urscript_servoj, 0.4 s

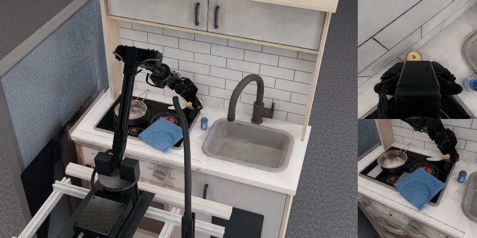R joints 2 34 10 -48 22 82, 437 -39 18, 45 -29 -84, -61 -79 -5, 47. Camera -728 -428 930, 73 28 -62, 35 -94 0
servoj([0.0279, 0.5916, 0.1777, -0.8342, 0.3858, 1.4336])
rq_move(21)

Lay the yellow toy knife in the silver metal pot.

servoj([0.0245, 0.6025, 0.1658, -0.8342, 0.3824, 1.4300])
rq_move(93)
